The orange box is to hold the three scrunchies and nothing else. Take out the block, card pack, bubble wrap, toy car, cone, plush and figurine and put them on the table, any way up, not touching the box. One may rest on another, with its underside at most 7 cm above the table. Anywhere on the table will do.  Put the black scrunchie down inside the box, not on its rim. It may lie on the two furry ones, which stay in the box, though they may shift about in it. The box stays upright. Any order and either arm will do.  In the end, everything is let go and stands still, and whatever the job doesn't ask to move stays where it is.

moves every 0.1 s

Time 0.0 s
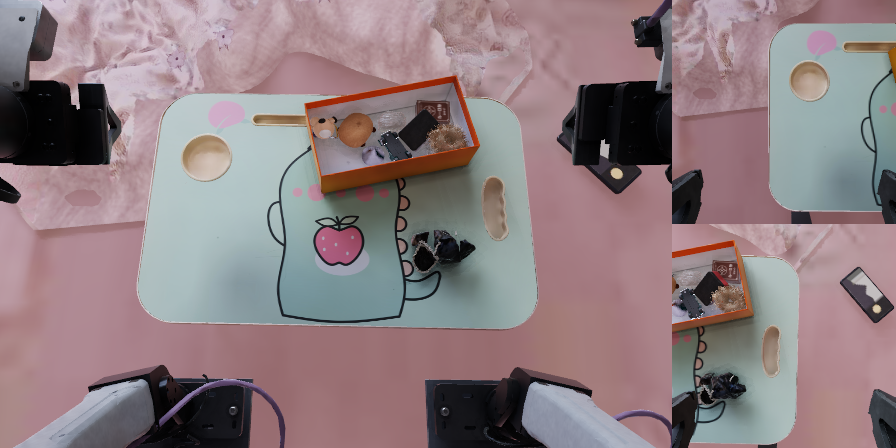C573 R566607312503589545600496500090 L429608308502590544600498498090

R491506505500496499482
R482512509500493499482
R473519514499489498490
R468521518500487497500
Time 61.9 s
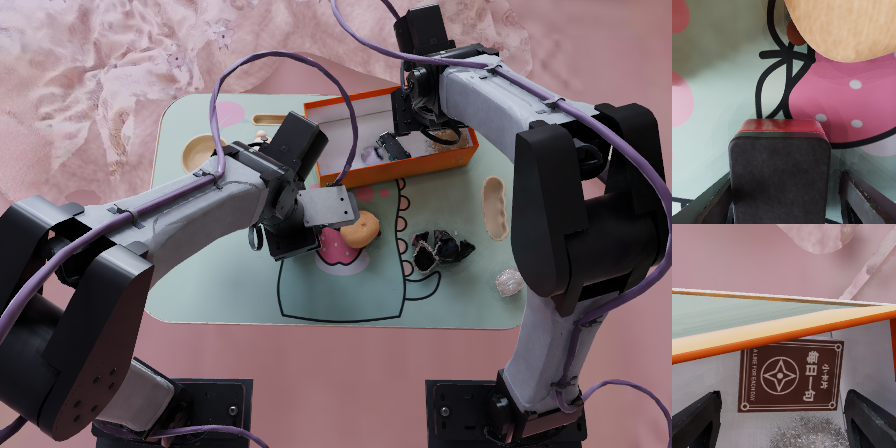C573 R535674353519593532598479503064 L481679302514599503526499403050

R507516501 L503496504
R507514500 L503496504
R507512500500501501500 L503496504
R506512499499501503500 L502496504
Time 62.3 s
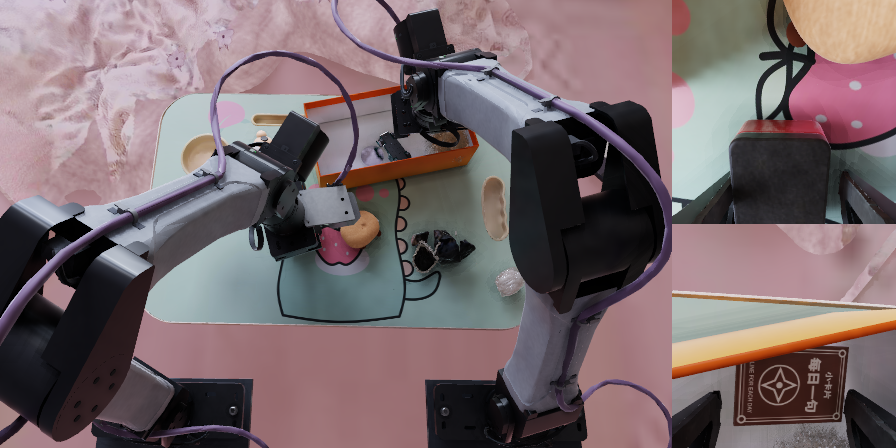C573 R535676353519593533598479503064 L481679303514599503526499403050

R505511499499500505500 L502496504
R503509500499500506500 L502497503
R502509500499500507500 L501498502
R500508500500500507500 L501498502
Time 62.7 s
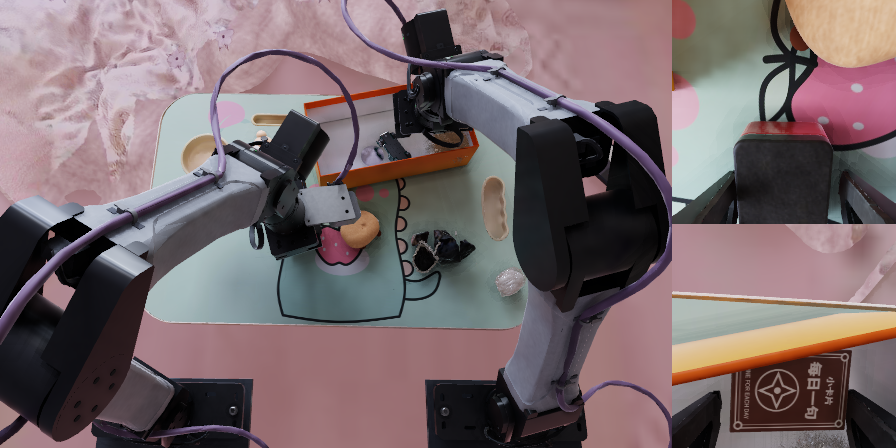C573 R534677354514594532599484503064 L481678303514599503526500403050

R501507499500500505500 L501498502
R503507498 L501498502
R504505498 L501498502
R504505498 L501498502
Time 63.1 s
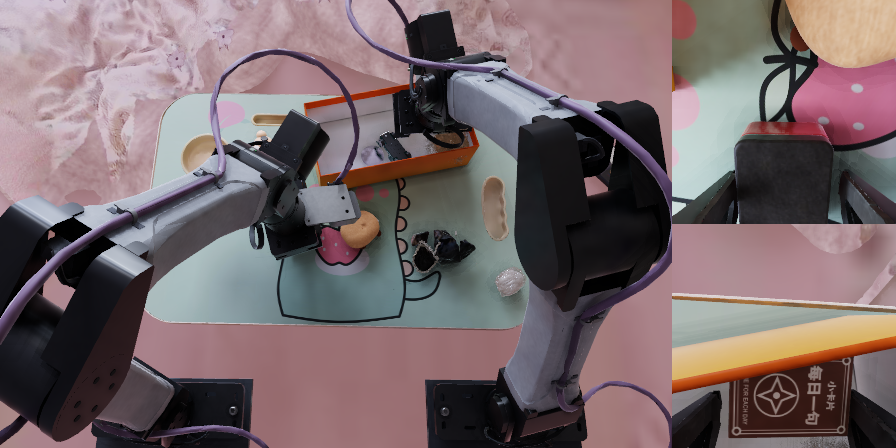C573 R534678354511594533599487503064 L481678303514599504526500403050

R505505498 L501498501
R505505498
R505505498
R505505498
R505505498
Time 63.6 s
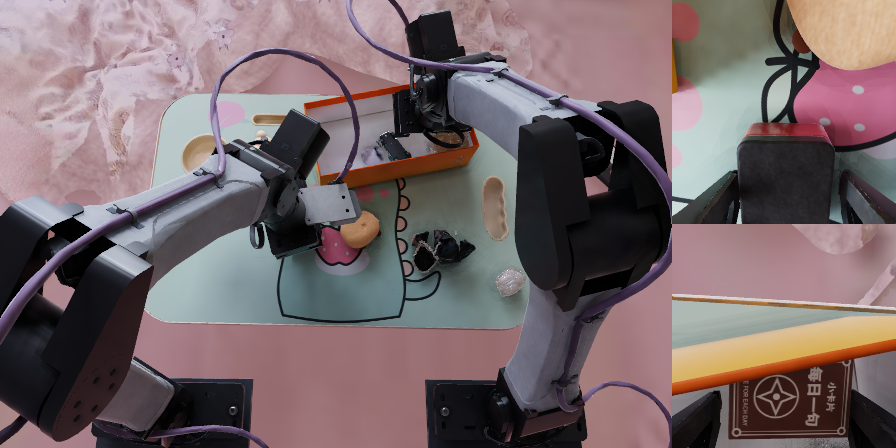C573 R534678354510594533599488504064 L481678303514599504526500403050

R505505498
R505504497
R505504497
R505504497
R505504497498501499495
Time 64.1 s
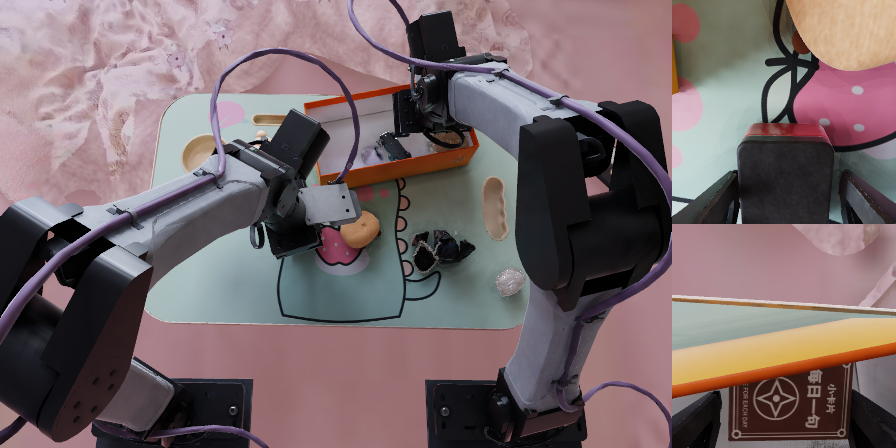C573 R534678354510594533599488504064 L481678303514599504526500403050

R505504497498501499495
R505504497499501499492
R504504497499501499492
R503504497499501499492
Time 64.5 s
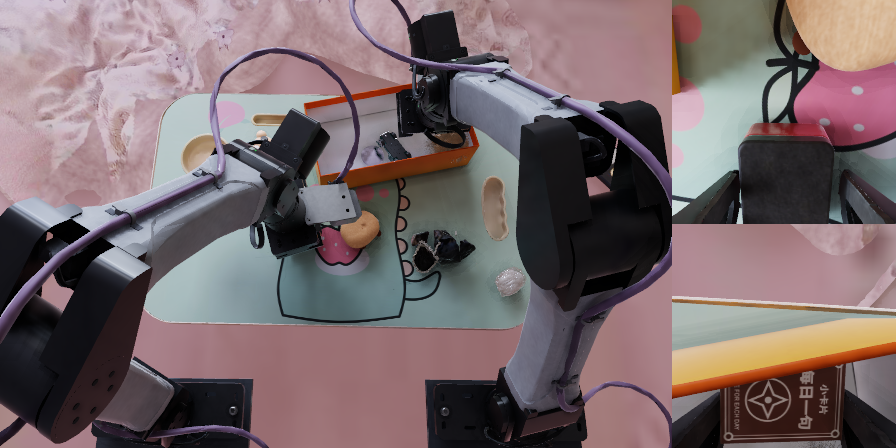C573 R534678354510594533599489503056 L481678303514599504526500403050

R504504497499501499492
R504504496498501499495
R504504496498501499495
R504504497499501499506
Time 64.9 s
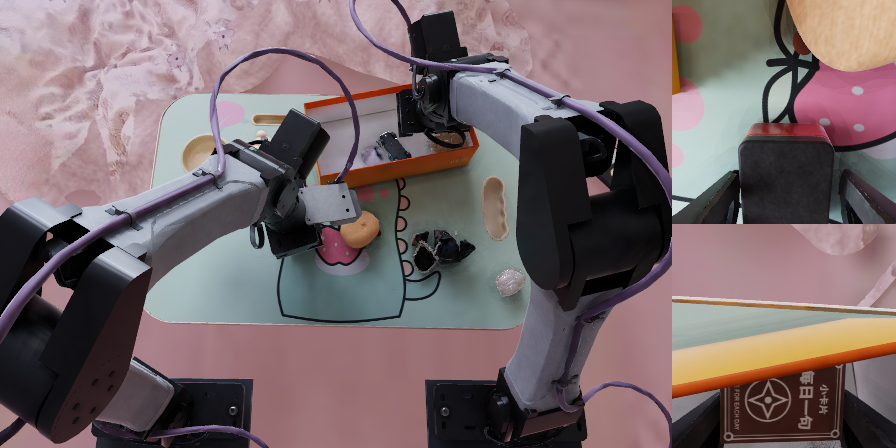C573 R534678354509594533599489503056 L481678303514599504526500403050

R504504497
R504504496
R504504497
R504504497
R504504497
R504504497
R504504497
R504496494
R504489492
R506475487
R506461484
R505461488
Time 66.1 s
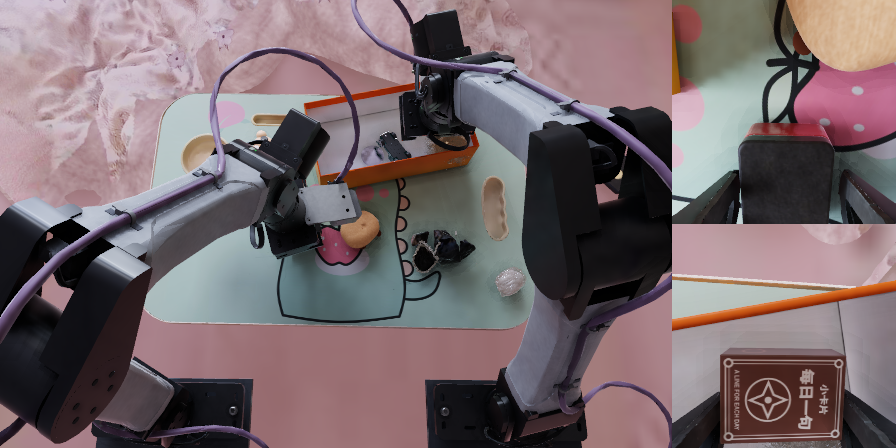C573 R535674351510595531599488504056 L481678303514599504526500403050

R505454489 L500491500
R505452488501500500500 L500482500
R505450487501492500500 L500465500500501499500
R505446490502485500500 L500453500500503498500
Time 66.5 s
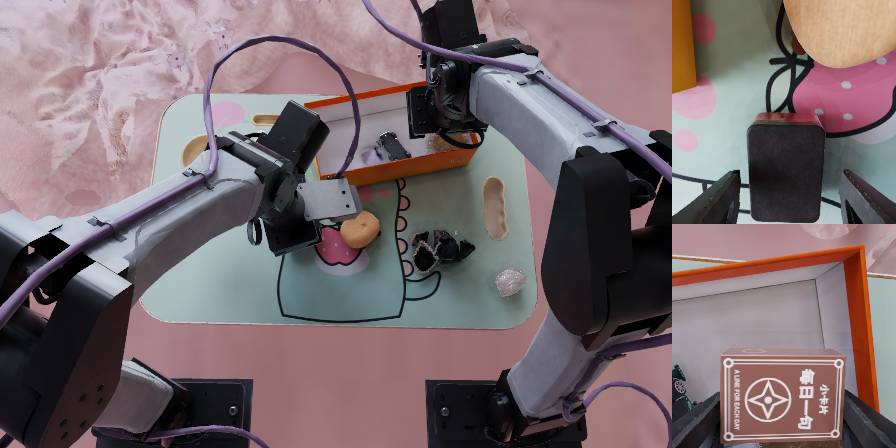C573 R536665346510595530599488507056 L482671304515599505526501403050

R508450495503480501500 L501450501499508497500
R510457497502479501500 L502453499497513496500
R510465498502480501500 L501462498495515496500
R513471500501479501500 L507472505495517495496
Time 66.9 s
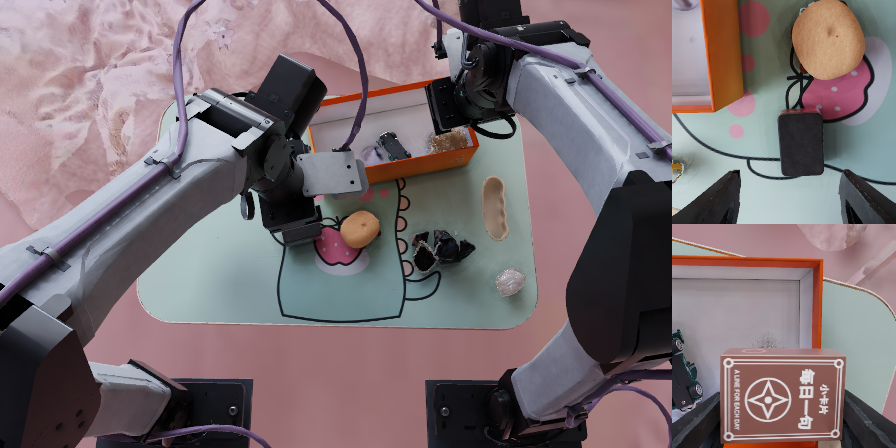C573 R541656345504595530597488523056 L484655307520598506517503402050

R515473502502478502500 L515478513495519494500
R516474504503479502500 L520485518495518494500
R516477505504479502500 L523497522494519495500
R515480506504478502500 L523504523494519495500
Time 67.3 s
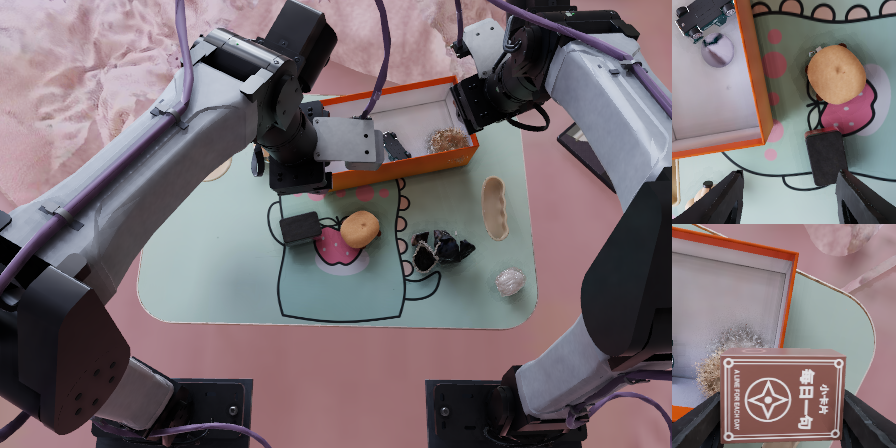C573 R548654345498596529591490539056 L491648315526597502501502400047

R514482507504478502500 L524506525495518494500
R515485508503478502500 L525507527496518493500
R516490508502477502500 L526507528496518492500
R514495506500478502500 L525507527496518493500
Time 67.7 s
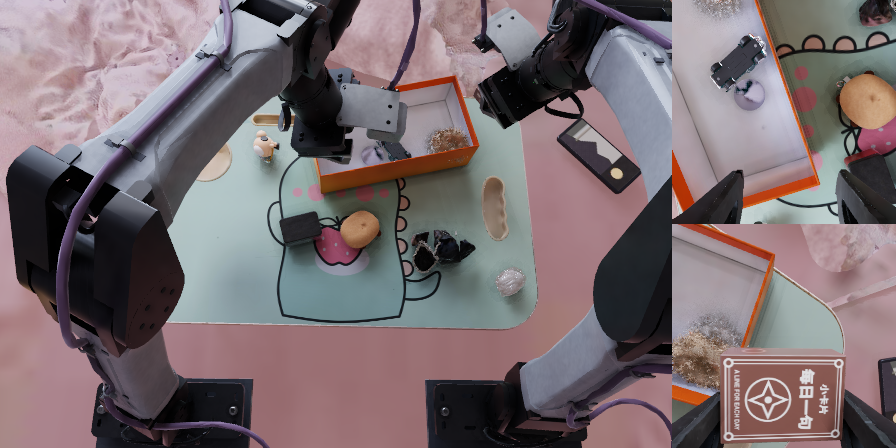C573 R555651347492595530583490555056 L500647327531595498485503401047

R515502505500476502500 L524516526495519493500
R515506504500475503500 L522523524494519493500
R510505504500478503500 L516525516494516494500
R507511503500476503500 L509529507494511496500
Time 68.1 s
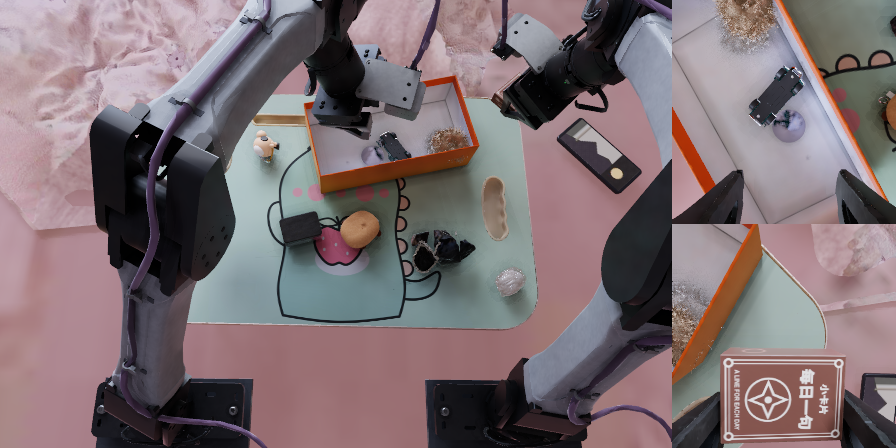C573 R562655348486595527571491570056 L507652336536593492470504405047

R503517502500474503500 L505530501494507497500
R499525502501474503500 L504523500496504497500
R496530501501475503500 L503519501496503497500
R495529502502483503500 L501516500496502498500
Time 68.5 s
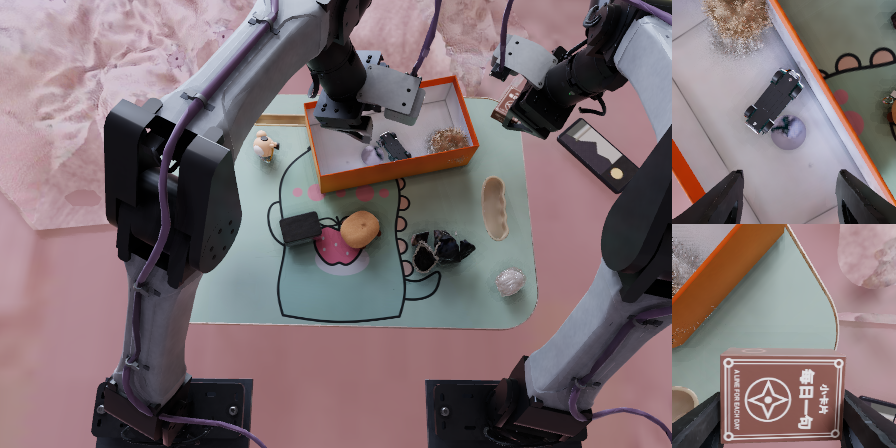C573 R563664348480595522554492584056 L508654337536593490467503406047

R494527502502489503500 L501515499496502498500
R494524502501494503500 L500516499496502499500
R495515503501496503500 L500516499496502499500
R496512504502498503500 L500516499496501499500
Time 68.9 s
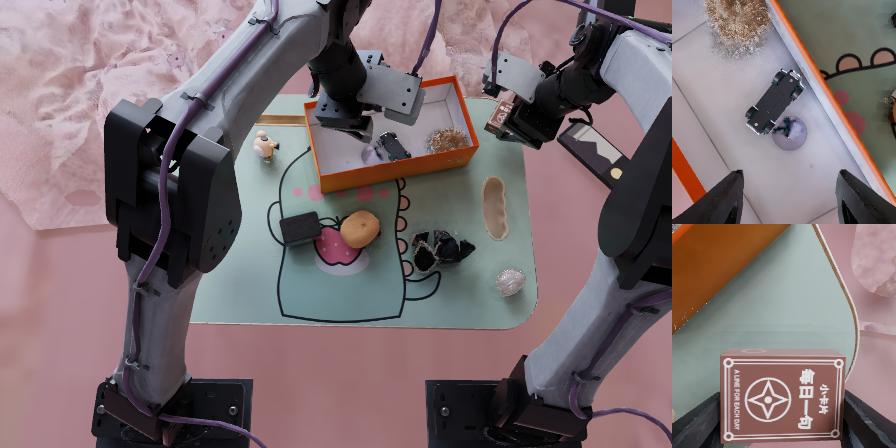C573 R563671348478595521549492587056 L508654337536593490467503406047

R495511502501498503500 L500516499496501499500
R495511501501499503500 L500516499496501499500
R496510500500499503500 L500516499495501499500
R496509501500499503500 L500516498495501499500
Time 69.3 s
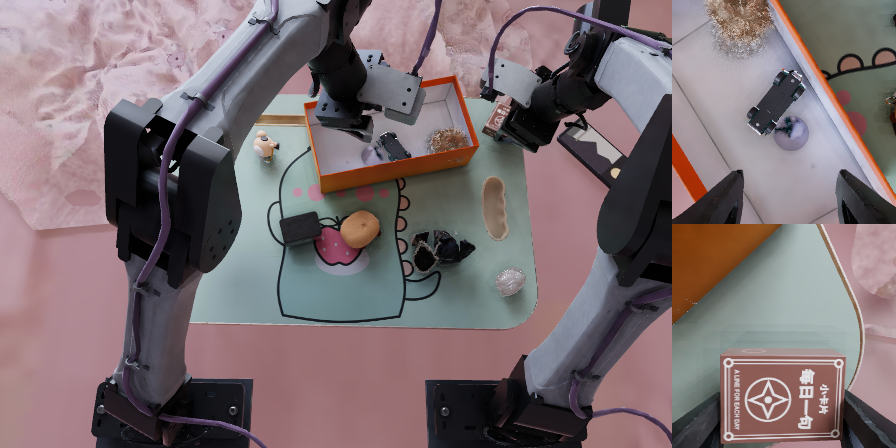C573 R562674349478595522548491587056 L508654337537593491467504406047

R496509502500499503500 L500516498495501499500
R495507501499499503500 L500516498495501499500
R495507500499499503500 L500516498495501499500
R495507500499499503500 L500516498495501499500
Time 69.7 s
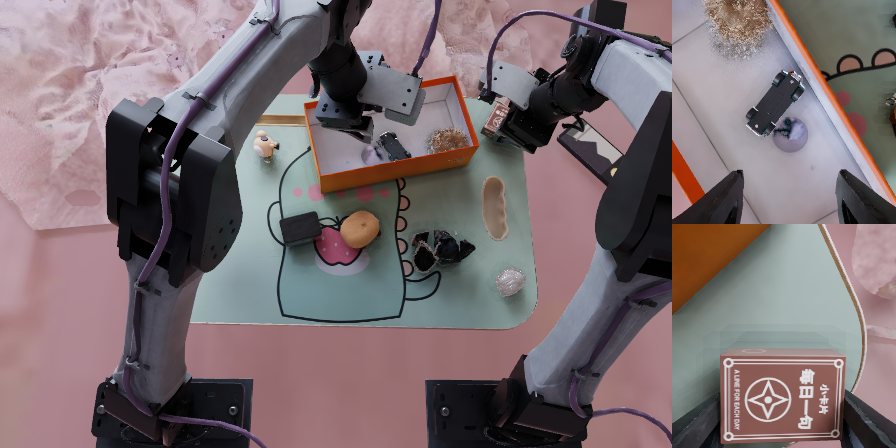C573 R563676349478595522548491587056 L508656337537592489467503406047

R495505500499499503500 L499514499496501499500
R495504499499499503500 L499508499
R495502499499499503500 L499502500
R495501499499499503500
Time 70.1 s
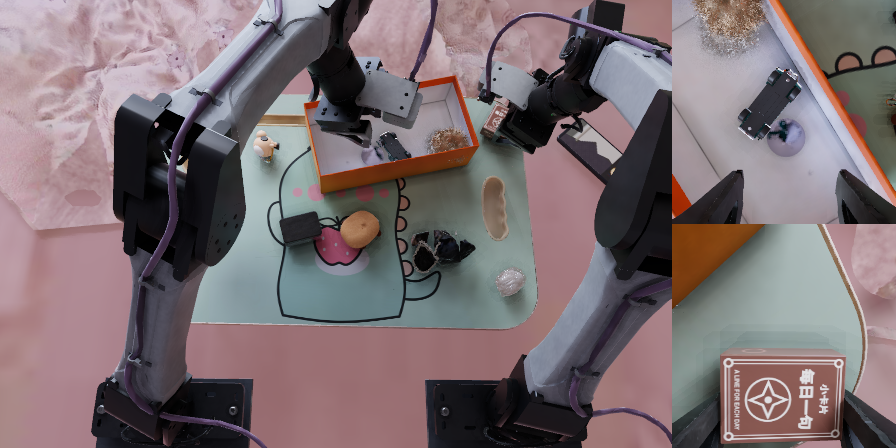C573 R563677350478595522548491587056 L508658336537592487466500406047

R495501499499499503500
R495501499499499503500
R495501498499499503500
R495501499499499503500
R495501499499500503500
R496501499
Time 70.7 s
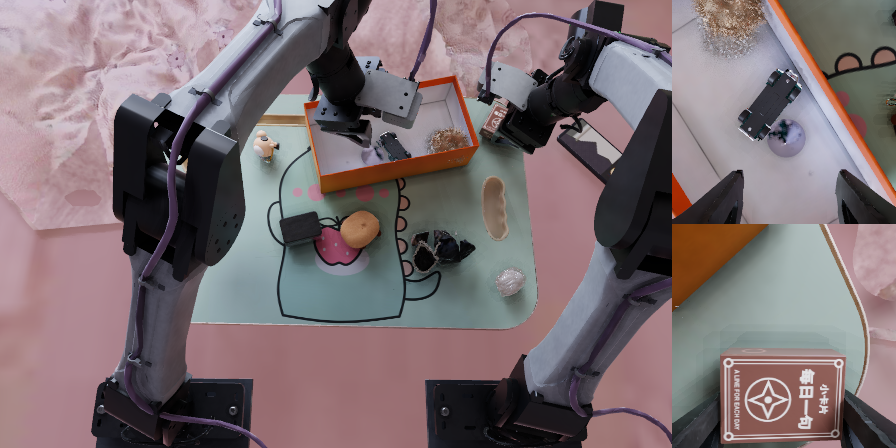C573 R562678350478595522548491587056 L508658337538592487466500406047

R496500499
R496500499
R496500499499500502518 L501501500500494500508
R496500499499500502518 L502501501500487501508
R496500499499500502512 L503498502500482501505
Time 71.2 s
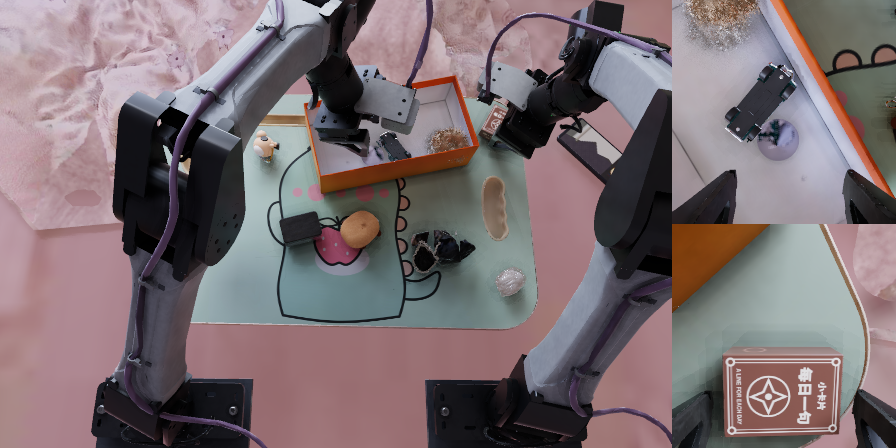C573 R562678350478595522548491587073 L507663335537592485471496404054

R496500499 L505487506503478500500
R496490499 L506479509506477500500
R497480499 L507476511507476500500
R498466499 L508478511507477500500
